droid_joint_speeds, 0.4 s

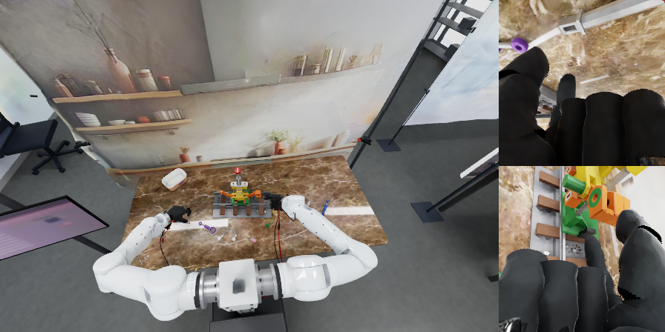R joints -73 -28 63 -124 116 37 -57, 445 -158 260, 77 64 -2, -4 9 100, 28, tips 8 -124 207, 15 -162 192, -24 -127 100, -12 -128 91, 9 -120 81. L joints 39 -23 -2 -74 20 -24 13, 456 320 64, -16 -50 -85, 98 -16 -9, 24, tips -22 127 202, -12 153 193, -28 125 101, -16 123 93, 2 118 87. Camera -116 -40 1262, 62 -4 -79, -9 -100 -2

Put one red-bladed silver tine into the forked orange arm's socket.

[0.00, 0.00, 0.00, 0.00, 0.00, 0.00, 0.00, 0.68, -0.002, 0.002, 0.001, 0.000, 0.000, 0.000, 0.000, 0.000, 0.000, 0.000, 0.000, 0.000, 0.000, 0.000, 0.000, 0.02, 0.03, 0.02, -0.01, 0.21, 0.06, 0.15, 0.73, 0.000, 0.000, 0.000, 0.000, 0.000, 0.000, 0.000, 0.000, 0.000, 0.000, 0.000, 0.000, 0.000, 0.000, 0.000]
